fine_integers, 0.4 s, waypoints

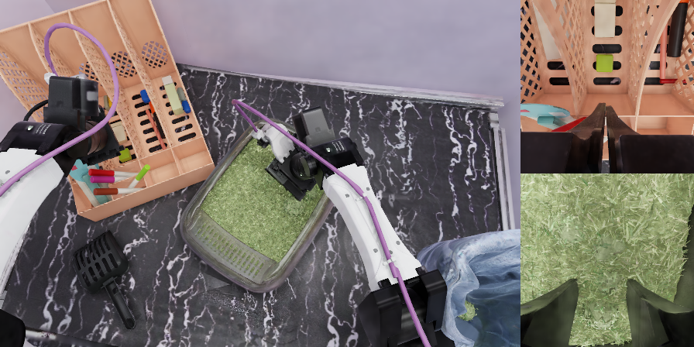R 480 -43 26, 16 35 -92, 87 -50 -4, 51. L 460 360 121, 44 27 -85, 52 -86 0, 0. Camera 229 2 775, 33 5 -94, 15 -99 0
48001,-4283,2575,-24946,-14339,-4691,5100,46019,35989,12117,-27815,-7745,-7822,0

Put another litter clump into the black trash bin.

48729,-4083,2462,-25017,-14300,-5248,5128,46065,35901,12061,-27747,-7682,-7930,0
